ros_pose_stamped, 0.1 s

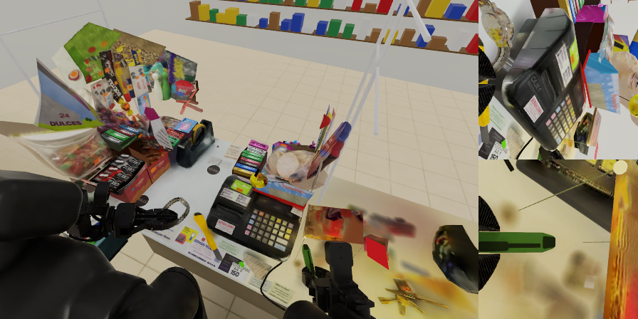R 239 -506 13, 60 15 -79, 24 -97 0, 22. L 266 -82 97, 39 -87 -29, -89 -44 11, 5. Camera -29 -353 691, 69 16 -70, 23 -97 0
right_pose: {position: {x: 0.2391, y: -0.5058, z: 0.0132}, orientation: {x: -0.938, y: -0.112, z: -0.324, w: 0.040}}
right_gripper: {position: 0.0220}
left_pose: {position: {x: 0.2659, y: -0.0818, z: 0.0967}, orientation: {x: 0.697, y: -0.397, z: 0.483, w: 0.351}}
left_gripper: {position: 0.0046}

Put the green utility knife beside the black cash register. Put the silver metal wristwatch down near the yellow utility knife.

right_pose: {position: {x: 0.2393, y: -0.5058, z: 0.0133}, orientation: {x: -0.938, y: -0.111, z: -0.324, w: 0.040}}
right_gripper: {position: 0.0000}
left_pose: {position: {x: 0.3004, y: -0.0464, z: 0.0362}, orientation: {x: 0.757, y: -0.378, z: 0.452, w: 0.284}}
left_gripper: {position: 0.0000}
